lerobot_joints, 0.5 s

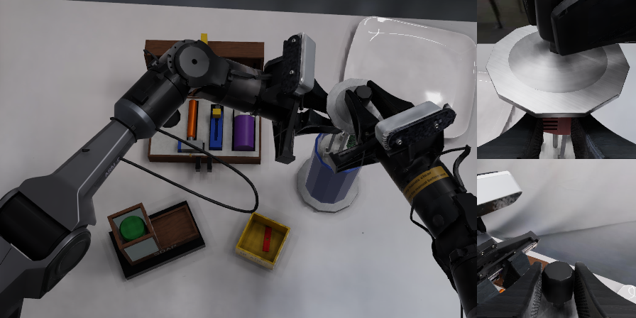R joints 7 73 -46 -63 -25 56, 382 -163 322, 86 48 -17, 49 -87 0, 23. L joints -31 128 -118 -62 62 78, 383 -137 254, -2 -90 -44, -100 2 0, 21. Camera 8 -37 985, 38 3 -92, 8 -100 0
{"right_j1.pos": 6.8, "right_j2.pos": 73.3, "right_j3.pos": -45.8, "right_j4.pos": -62.9, "right_j5.pos": -24.9, "right_j6.pos": 56.3, "right_grip.pos": 23, "left_j1.pos": -31.1, "left_j2.pos": 127.8, "left_j3.pos": -118.2, "left_j4.pos": -62.1, "left_j5.pos": 61.7, "left_j6.pos": 78.2, "left_grip.pos": 21}

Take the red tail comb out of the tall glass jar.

{"right_j1.pos": 6.8, "right_j2.pos": 73.3, "right_j3.pos": -45.8, "right_j4.pos": -62.9, "right_j5.pos": -24.9, "right_j6.pos": 56.3, "right_grip.pos": 0, "left_j1.pos": -30.4, "left_j2.pos": 127.3, "left_j3.pos": -116.1, "left_j4.pos": -64.6, "left_j5.pos": 61.4, "left_j6.pos": 80.7, "left_grip.pos": 0}
